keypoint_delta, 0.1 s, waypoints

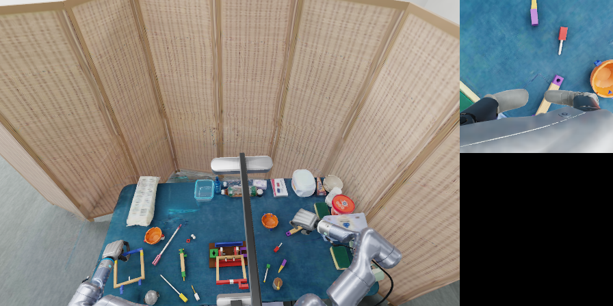R 340 1061 510, -5 99 -14, -77 5 64, 18, tips -10 101 114, -23 125 133, -28 81 85, -45 83 78, -63 85 73. L -505 1200 451, 47 87 16, -31 0 95, 12, tips -6 95 114, 14 112 143, 16 84 79, 34 90 74, 51 88 66. Camera 1247, 0 72 69, 100 0 0

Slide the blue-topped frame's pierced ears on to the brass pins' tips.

R500499501503500496495501502t500500499i500499500 L498498501506500490498500512
